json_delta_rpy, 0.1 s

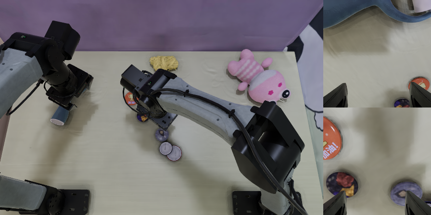R 255 12 50, 2 4 -100, -60 -80 -4, 61. L 296 238 122, -1 -1 -100, 88 -48 -1, 64. Camera 63 -12 744, 30 1 -95, 1 -100 -1

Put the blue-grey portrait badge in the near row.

{"right": {"position": {"x": -4.3, "y": -1.0, "z": -1.7}, "rotation": {"roll": 0.3, "pitch": -0.2, "yaw": 2.0}}, "left": {"grip": 0.66}}
